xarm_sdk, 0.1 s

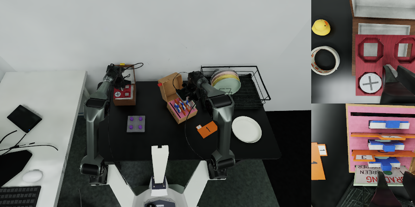R 419 -214 136, 2 1 -100, 89 46 2, 29. L 515 210 149, 18 -1 -98, -1 -100 0, 13. Camera -167 10 1078, 51 -2 -86, -5 -100 -1
right.set_servo_cartesian([418.9, -214.2, 136.0, 178.9, 0.2, 117.2])
right.set_gripper_position(249)
left.set_servo_cartesian([514.7, 210.3, 149.5, 179.7, -10.2, -0.3])
left.set_gripper_position(108)

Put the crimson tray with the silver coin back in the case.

right.set_servo_cartesian([418.9, -214.2, 135.9, 178.9, 0.2, 117.3])
right.set_gripper_position(255)
left.set_servo_cartesian([525.7, 202.1, 141.8, 178.1, -10.1, -1.4])
left.set_gripper_position(0)
